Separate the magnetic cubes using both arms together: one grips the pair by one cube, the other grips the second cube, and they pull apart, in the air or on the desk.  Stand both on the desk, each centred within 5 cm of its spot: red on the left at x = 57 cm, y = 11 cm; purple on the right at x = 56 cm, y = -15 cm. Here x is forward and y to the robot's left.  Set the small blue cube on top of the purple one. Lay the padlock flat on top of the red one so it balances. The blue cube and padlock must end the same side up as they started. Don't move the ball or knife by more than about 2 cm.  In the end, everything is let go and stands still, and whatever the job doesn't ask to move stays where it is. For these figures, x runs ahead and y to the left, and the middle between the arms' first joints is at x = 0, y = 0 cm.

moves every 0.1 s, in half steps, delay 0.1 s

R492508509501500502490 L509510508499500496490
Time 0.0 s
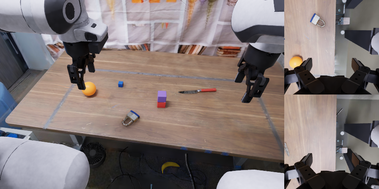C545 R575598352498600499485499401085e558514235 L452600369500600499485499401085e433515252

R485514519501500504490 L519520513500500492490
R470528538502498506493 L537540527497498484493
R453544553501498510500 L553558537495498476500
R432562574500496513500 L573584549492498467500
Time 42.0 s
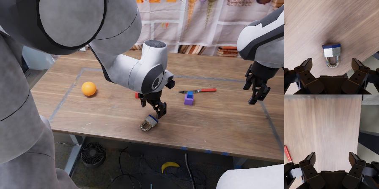C545 R601625374500600500485500401072e567506274 L508655379499600500566500425085e463512309

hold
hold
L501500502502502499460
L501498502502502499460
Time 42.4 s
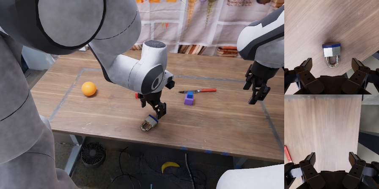C545 R601625374500600500485500401072e567506274 L508655379499600499566500425083e463512309

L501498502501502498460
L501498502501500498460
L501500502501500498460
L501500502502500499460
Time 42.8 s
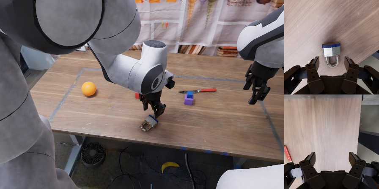C545 R601625374500600500485500401072e567506274 L508655379500600500566500425051e462512309

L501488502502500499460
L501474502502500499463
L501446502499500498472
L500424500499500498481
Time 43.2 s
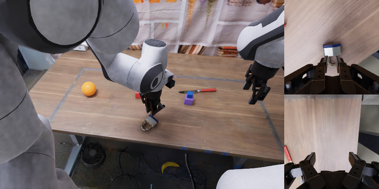C545 R601625374500600500485500401072e567506274 L508653379499600500566501425015e461511308

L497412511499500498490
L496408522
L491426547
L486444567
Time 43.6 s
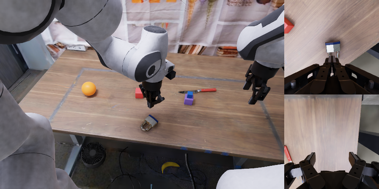C545 R601625374500600500485500401072e567506274 L507642380500600500566500425001e452509306

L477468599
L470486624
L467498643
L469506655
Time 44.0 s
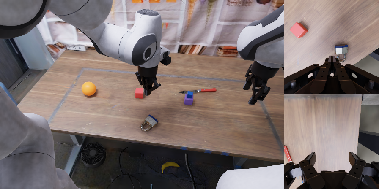C545 R601625374500600500485500401072e567506274 L503635392502600501567500426001e450509307

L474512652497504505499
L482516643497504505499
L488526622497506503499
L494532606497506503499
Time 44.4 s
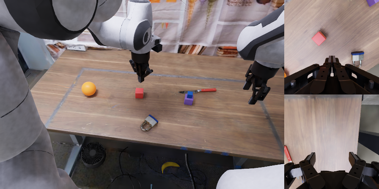C545 R601625374500600500485500401072e567506274 L497633412501600501568500427001e459512314

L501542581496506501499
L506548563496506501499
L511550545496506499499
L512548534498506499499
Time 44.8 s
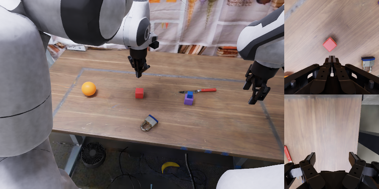C545 R601625374500600500485500401072e567506274 L495637422499600501567501426001e466517320

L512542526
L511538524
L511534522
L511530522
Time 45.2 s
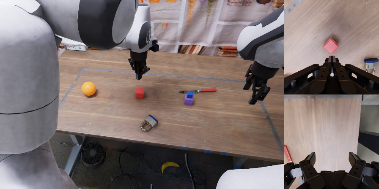C545 R601625374500600500485500401072e567506274 L495641423498600500567501426001e469519323

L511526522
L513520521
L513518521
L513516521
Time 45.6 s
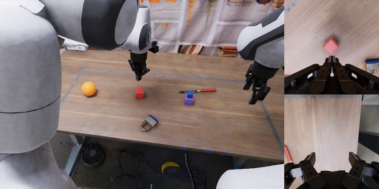C545 R601625374500600500485500401072e567506274 L494642423498600500567501426001e469520324

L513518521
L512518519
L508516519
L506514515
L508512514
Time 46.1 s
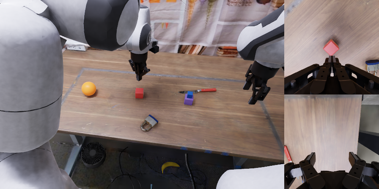C545 R601625374500600500485500401072e567506274 L495643424499600500566500425001e470521325

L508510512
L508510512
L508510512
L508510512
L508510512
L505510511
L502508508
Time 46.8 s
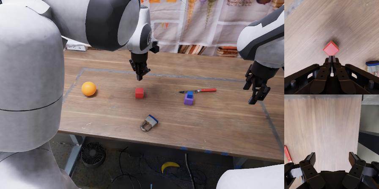C545 R601625374500600500485500401072e567506274 L496644425500600500566500425001e470521325

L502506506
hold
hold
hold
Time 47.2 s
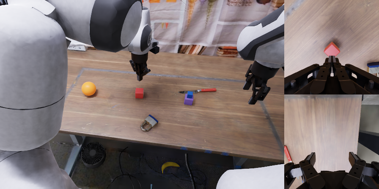C545 R601625374500600500485500401072e567506274 L496645426500600500566500425001e471522326

L499496498
L499496498
L499496498
L499496498
L499496498
L501500483500498500540
L505504467500496500540
L510510436500494500540
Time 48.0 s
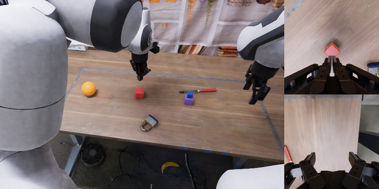C545 R601625374500600500485500401072e567506274 L496645426500600500566500424008e471522326

L515516408500492500540
L522520370500490500540
L525520343500488500540
L522518329500486500540
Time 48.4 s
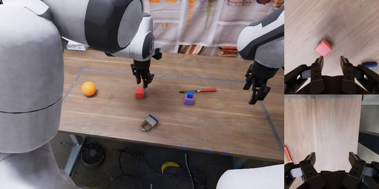C545 R601625374500600500485500401072e567506274 L499649416500600500567500426042e471520323

L521516325500486500539
L516514337499488498530
L512512350499488498522
L506508373501490498514
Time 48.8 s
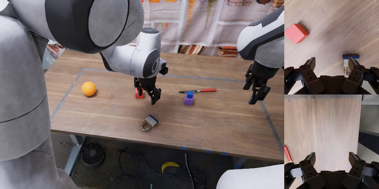C545 R601625374500600500485500401072e567506274 L504654395499600500571500430076e467515315

L503506391501490498505
L502502414501492498500
L502500429500494500500
L500498450
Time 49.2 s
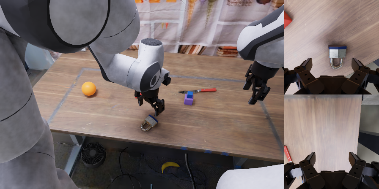C545 R601625374500600500485500401072e567506274 L506656382500600500574500433085e463513310

L498496465
L496496474
L496496478
L496496478
